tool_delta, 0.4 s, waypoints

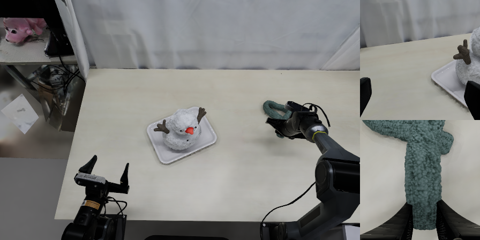R 407 873 407, 10 96 27, 90 3 -44, 22. L -224 748 236, 17 26 95, 97 10 -21, 100. Camera 958, 0 88 47, 100 0 0

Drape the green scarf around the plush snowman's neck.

R511492444506509500478 L518523505486501502500
